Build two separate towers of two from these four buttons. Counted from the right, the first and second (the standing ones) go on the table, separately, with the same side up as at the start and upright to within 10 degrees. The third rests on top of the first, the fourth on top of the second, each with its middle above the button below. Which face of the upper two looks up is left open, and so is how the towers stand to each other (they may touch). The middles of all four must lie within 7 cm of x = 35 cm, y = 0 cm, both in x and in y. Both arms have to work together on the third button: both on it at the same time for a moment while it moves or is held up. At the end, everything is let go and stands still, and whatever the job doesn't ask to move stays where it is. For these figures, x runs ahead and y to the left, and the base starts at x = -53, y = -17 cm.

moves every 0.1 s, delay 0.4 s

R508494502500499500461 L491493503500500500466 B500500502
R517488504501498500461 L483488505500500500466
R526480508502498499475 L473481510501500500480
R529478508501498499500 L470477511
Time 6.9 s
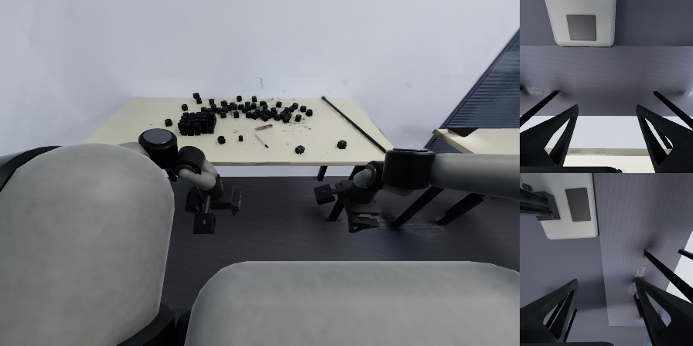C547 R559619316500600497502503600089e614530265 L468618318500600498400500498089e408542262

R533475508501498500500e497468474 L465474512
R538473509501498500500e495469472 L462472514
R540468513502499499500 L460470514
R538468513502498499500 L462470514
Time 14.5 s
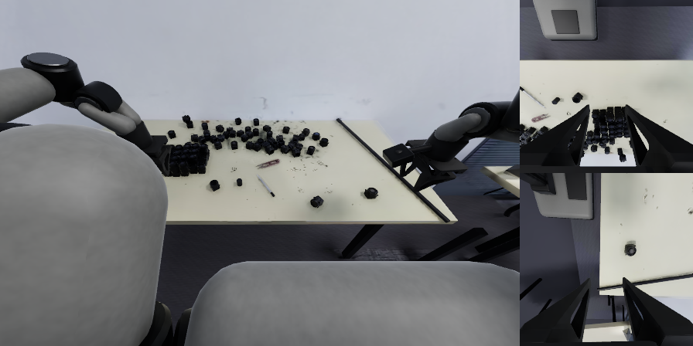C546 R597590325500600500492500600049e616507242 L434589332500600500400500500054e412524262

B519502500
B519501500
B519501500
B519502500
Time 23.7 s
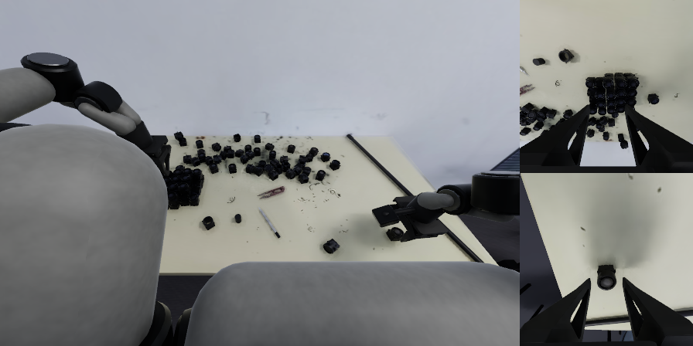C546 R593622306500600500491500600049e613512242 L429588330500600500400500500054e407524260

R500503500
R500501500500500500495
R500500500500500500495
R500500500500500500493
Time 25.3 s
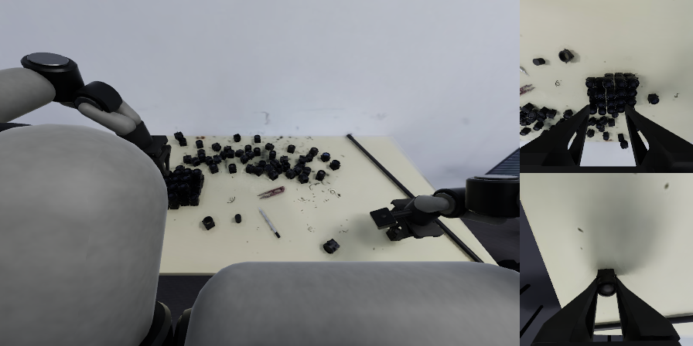C546 R593625306500600500491500600026e613513244 L429588330500600500400500500054e407524260

hold
hold
R500486500
R499472500
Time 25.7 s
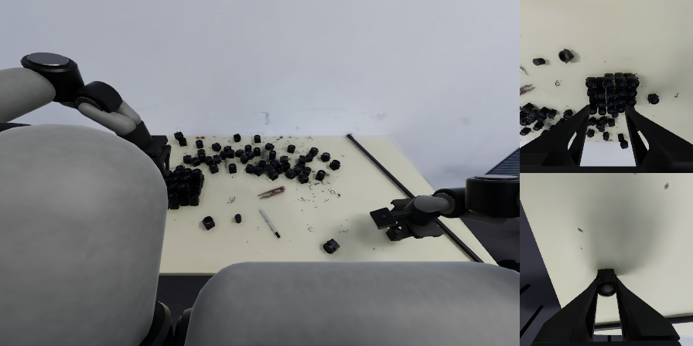C546 R593625306500600500491500600026e613513243 L429588330500600500400500500054e407524260

R483462505501497500500
R467461510501493501500
R467475510501493501500
R480490508501496500500
R485498503
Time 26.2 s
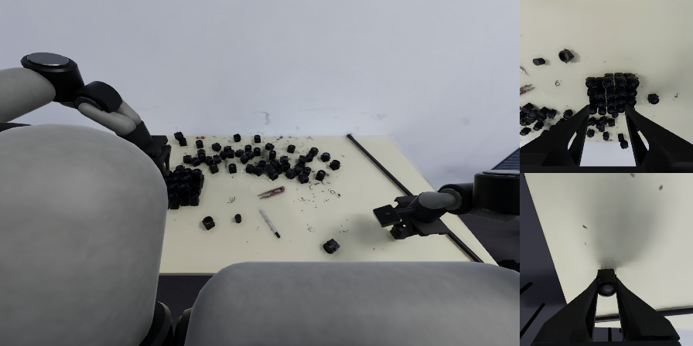C546 R593619305502600499491501600026e613511241 L429588330500600500400500500054e407524260

R484499503499497501500
R481498503500496501500
R482498503500497500500
R482498503499497500500
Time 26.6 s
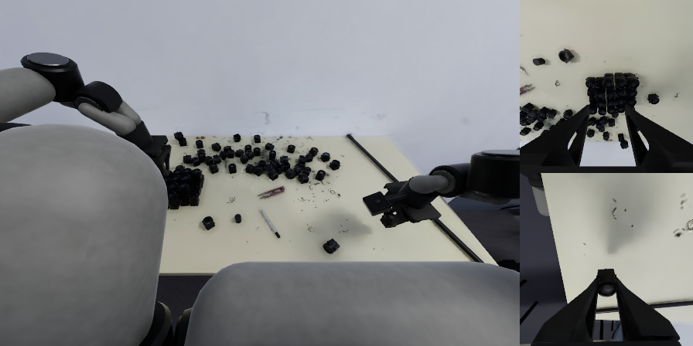C546 R583611309501600501485499599026e612510241 L429588330500600500400500500054e407524260

R483499503499497501500
R482499503500497501500e495498511
R483498504500497500500e494497512
R484493511502497500500
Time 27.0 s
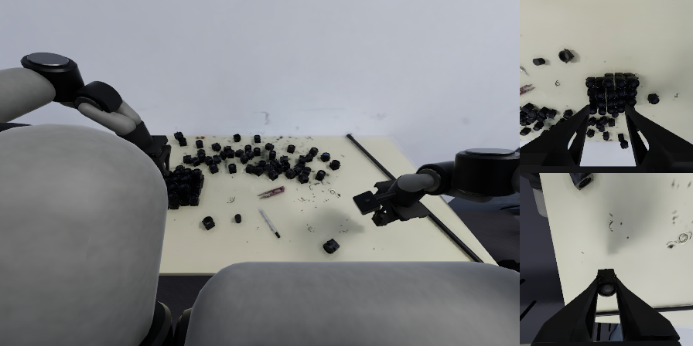C546 R578611310501600500482500598026e612511244 L429588330500600500400500500054e407524260

R484492512502497500500
R484498505500497500500
R483499504500497501500
R483499503500497501500
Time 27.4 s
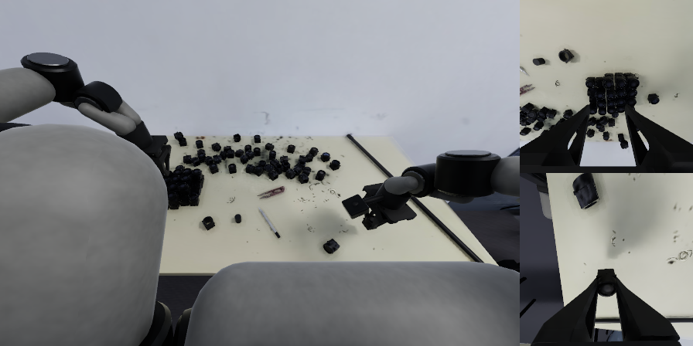C546 R571612310501600499478502598026e611512249 L429588330500600500400500500054e407524260

R484498503
R483498502499497501500e494497514
R482499502499497501500e493497514
R484497507501497500500
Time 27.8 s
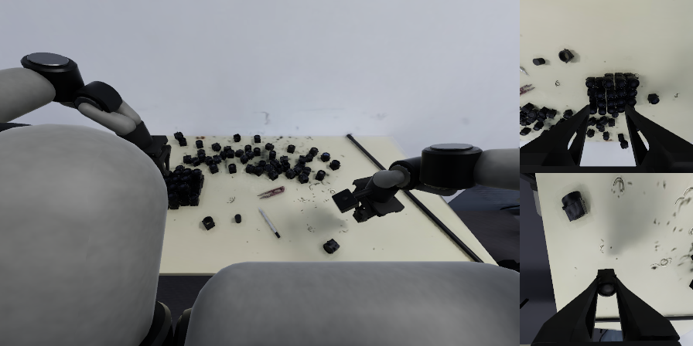C546 R566612314501600501475500597026e611514253 L429588330500600500400500500054e407524260

R483496507501497500500
R484497505500497500500
R484498505
R484499504500498501500
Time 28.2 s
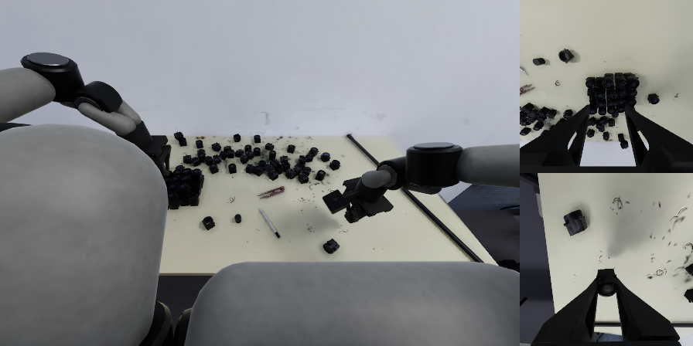C546 R560612314501600499472501596026e609514258 L429588330500600500400500500054e407524260

R486499503499498501500
R486500501499498500500e492497512
R486499503499498500500e491497513
R484497505500497500500
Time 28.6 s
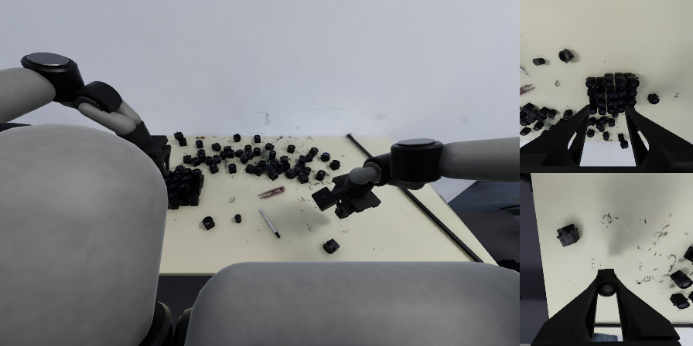C546 R554612317501600501468499595026e608515264 L429588330500600500400500500054e407524260

R484497505500497500500
R484498504500497501500
R485498504
R486499504499498500500
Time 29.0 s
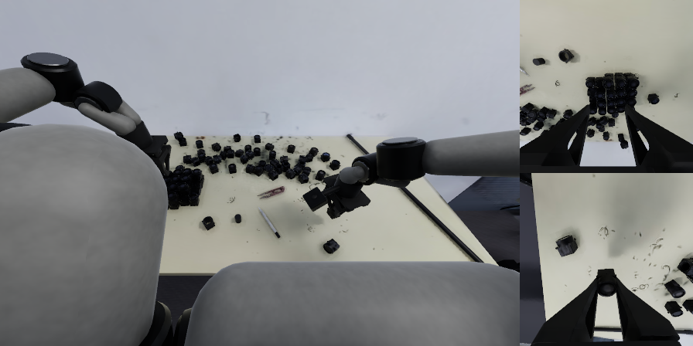C546 R549613318501600500466500594026e605516269 L429588330500600500400500500054e407524260

R489500501
R488500500499498500500
R488499502499498500500
R485499503499497500500
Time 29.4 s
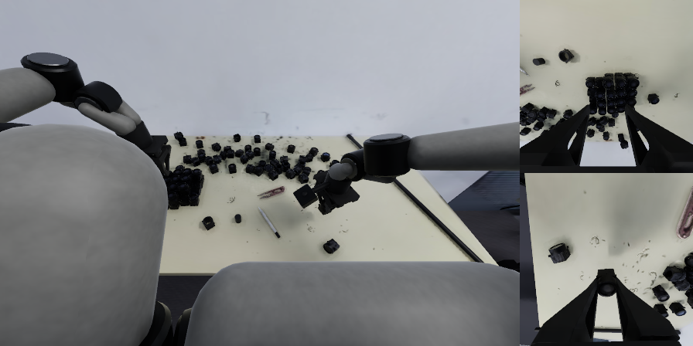C546 R543612320500600501462499593026e603517273 L429588330500600500400500500054e407524260

R485499503500497500500
R485500502
R484499503499498501500
R486499503499497500500
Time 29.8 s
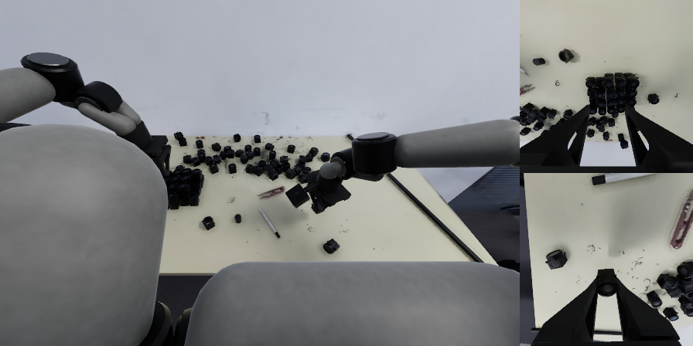C546 R538612321501600501459500591026e601519277 L429588330500600500400500500054e407524260

R486499502499497500500
R485499502499497500500
R485499503499497500500
R485500503499497500500
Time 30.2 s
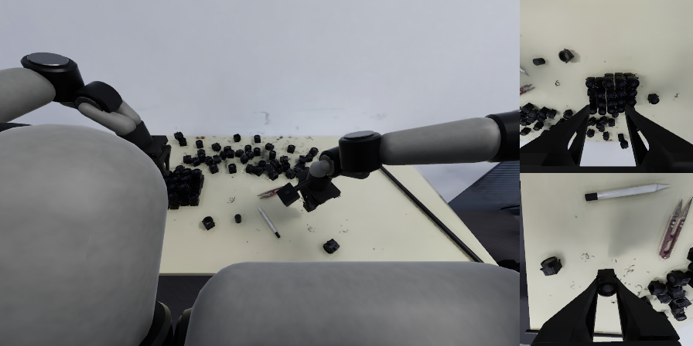C546 R533613323500600501457499590026e598520282 L429588330500600500400500500054e407524260

R485500503500497500500
R485499504500497500500
R489499502
R489499503500498500500
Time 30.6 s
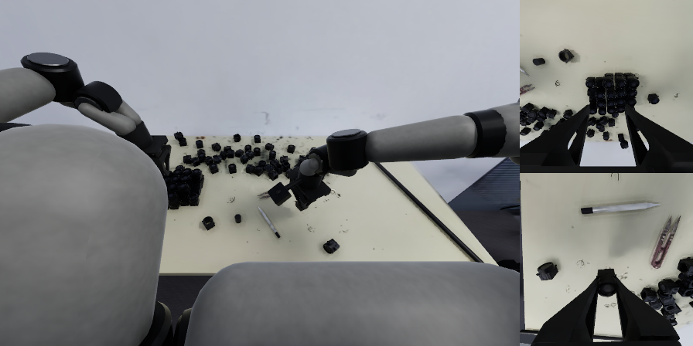C546 R527613324500600500453500588026e594522286 L429588330500600500400500500054e407524260

R487499503499497500500
R484498504500497500500
R484498503500496500500
R484500502499496500500
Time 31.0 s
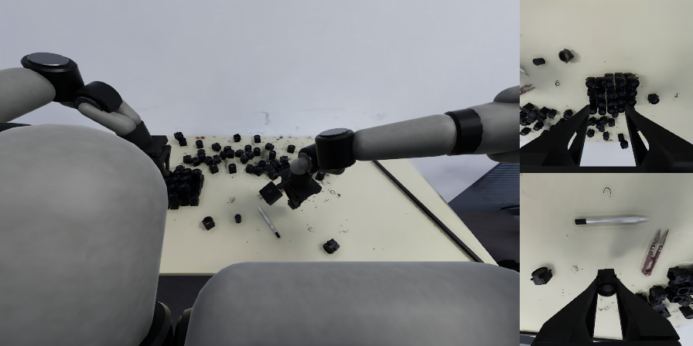C546 R522613325500600500450500587026e591523289 L429588330500600500400500500054e407524260

R486499504499497501500
R485499503500497501500
R485499502500496500500
R483499501499495500500
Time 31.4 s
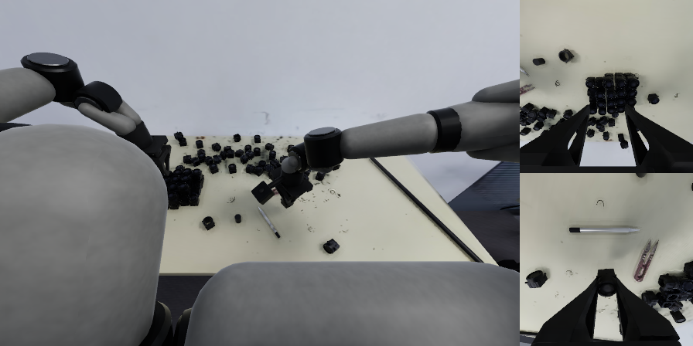C546 R517613327501600500447500585026e587525292 L429588330500600500400500500054e407524260

R483499503499496500500
R484499503499496501500
R487499501499496501500
R488499501500496500500
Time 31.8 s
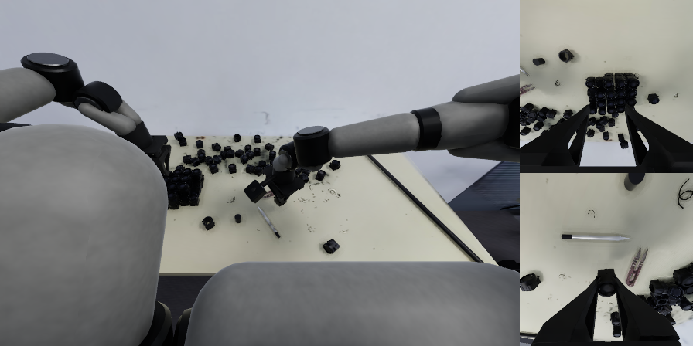C546 R511614329501600501444500583026e584526295 L429588330500600500400500500054e407524260

R486499502500496500500
R483499502499495500500
R483499502499495500500
R484498502499495501500
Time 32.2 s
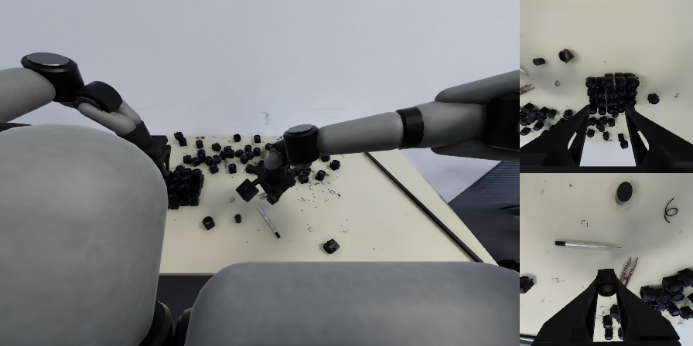C546 R506614330500600500441500580026e580528297 L429588330500600500400500500054e407524260

R484499502499495501500
R484499503500496500500
R483499502499495500500
R483498501499494500500
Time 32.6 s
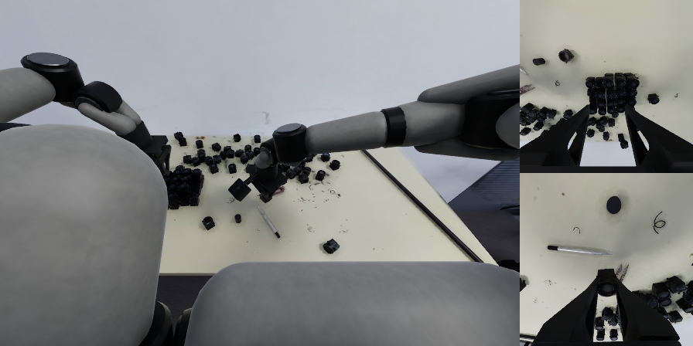C546 R501614332501600500436500577026e575529300 L429588330500600500400500500054e407524260

R487499502500496500500
R487499501499496500500
R485499502499495500500
R484498503500495501500
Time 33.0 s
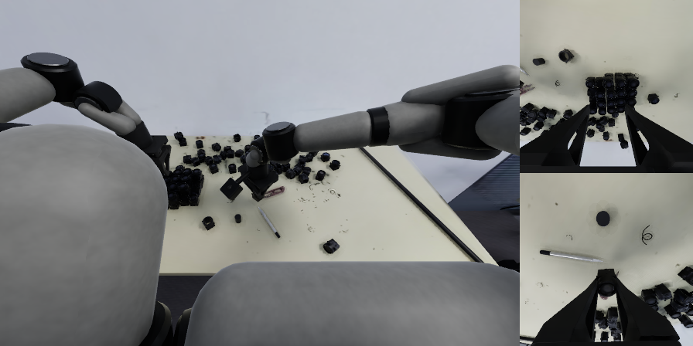C546 R495614334500600500432500574026e571530302 L429588330500600500400500500054e407524260

R484499501499494501500
R490499500499496500500
R490499501499496500500
R487499502499495500500
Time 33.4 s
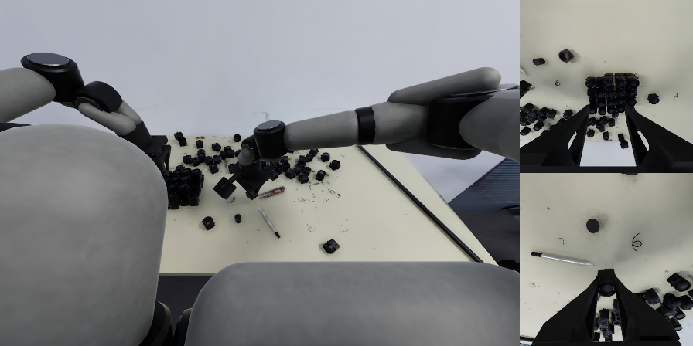C546 R490614335501600501429500570026e567531303 L429588330500600500400500500054e407524260

R484498503500495500500
R485498501500495500500
R485498500499494500500
R486499502499494500500
